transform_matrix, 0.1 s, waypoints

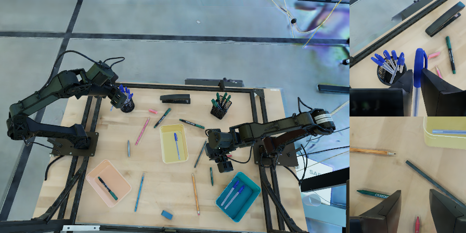R -56 -167 122, -11 40 -91, 97 25 -1, 27. L 166 255 278, 47 -35 -81, -62 -78 -2, 7. Camera -298 -6 1039, 42 1 -91, 5 -100 1
right matrix: -0.225 0.967 -0.115 -0.056 0.881 0.253 0.400 -0.167 0.416 -0.011 -0.909 0.122; gripper: 0.027
left matrix: 0.631 -0.619 0.467 0.166 -0.514 -0.785 -0.345 0.255 0.580 -0.022 -0.814 0.278; gripper: 0.007

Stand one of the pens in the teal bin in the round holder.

right matrix: -0.524 0.844 -0.115 -0.159 0.835 0.536 0.126 -0.221 0.168 -0.030 -0.985 0.111
left matrix: 0.635 -0.620 0.461 0.165 -0.514 -0.784 -0.347 0.255 0.577 -0.017 -0.816 0.278; gripper: 0.000
